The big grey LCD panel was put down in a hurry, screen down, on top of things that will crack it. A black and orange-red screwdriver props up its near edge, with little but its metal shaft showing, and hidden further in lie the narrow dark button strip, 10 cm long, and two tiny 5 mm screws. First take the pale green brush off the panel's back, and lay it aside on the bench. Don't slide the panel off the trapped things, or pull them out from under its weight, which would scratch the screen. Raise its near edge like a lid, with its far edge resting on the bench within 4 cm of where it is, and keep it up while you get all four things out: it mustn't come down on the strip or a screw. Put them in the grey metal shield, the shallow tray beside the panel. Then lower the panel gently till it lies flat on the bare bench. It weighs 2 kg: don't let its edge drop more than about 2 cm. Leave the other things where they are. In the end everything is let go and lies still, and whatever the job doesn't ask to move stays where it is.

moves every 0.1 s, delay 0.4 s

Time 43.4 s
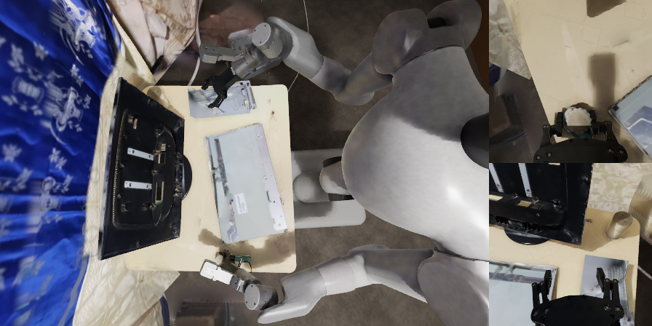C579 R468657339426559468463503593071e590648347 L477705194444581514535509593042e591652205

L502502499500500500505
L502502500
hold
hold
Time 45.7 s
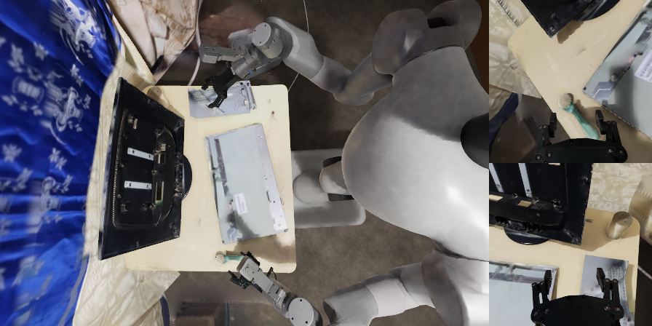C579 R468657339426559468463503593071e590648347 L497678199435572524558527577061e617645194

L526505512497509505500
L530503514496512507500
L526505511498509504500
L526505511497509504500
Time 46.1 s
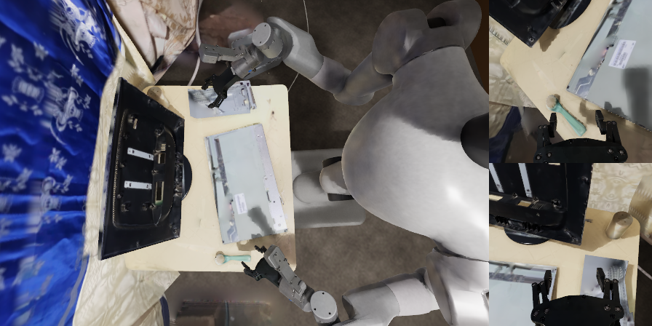C579 R468657339426559468463503593071e590648347 L509680205433568531567537564061e631638197

L530504514496511507500
L526505511497509505500
L526505511497509504500e517480498
L529504513495512506500
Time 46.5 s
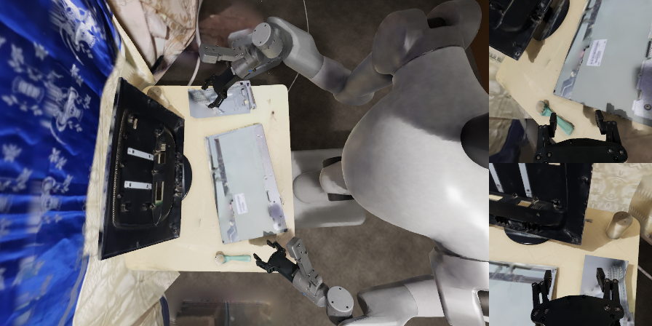C579 R468657339426559468463503593071e590648347 L518681210432563537572546553061e640632198

L526505511496510504500
L525507512497509505500
L528508515496511507500
L526508514497509504500
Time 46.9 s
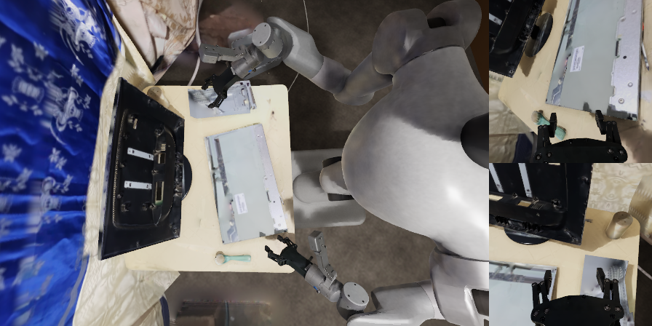C579 R468657339426559468463503593071e590648347 L528682216432559544574555539061e648624199

L517513516498506502505
L510517518499505502505
L507516518500504502500
L502509511
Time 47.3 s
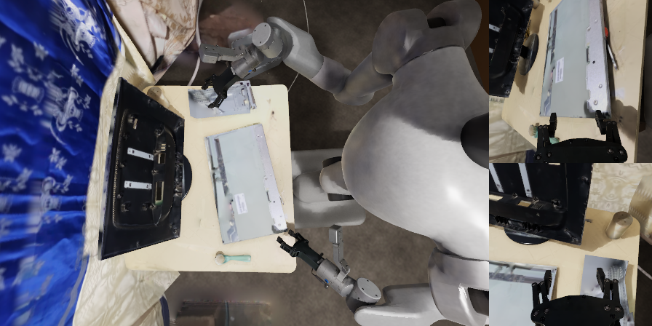C579 R468657339426559468463503593071e590648347 L539684221435556551573564523061e653617199

L499508509
L497509508
L497509508
L497507506
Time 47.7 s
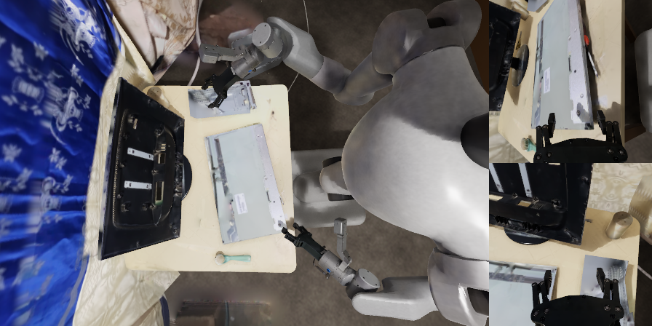C579 R468657339426559468463503593071e590648347 L543690228437555555573566517066e653617202

L497505505
L497505504
L497505504
L498505504
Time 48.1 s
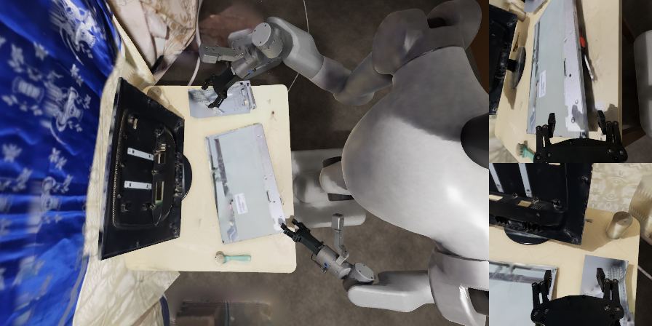C579 R468657339426559468463503593071e590648347 L543694231437555555573566517066e652620204

L498504504
L498503503
L498501501
L498500500
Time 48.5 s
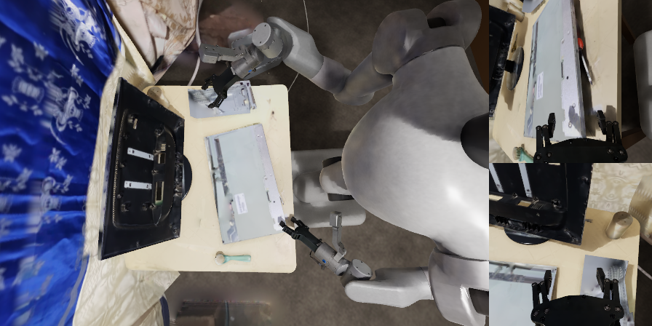C579 R468657339426559468463503593071e590648347 L542695232437555555573566517066e652621204

L498500500
L498500500
L498500500
hold
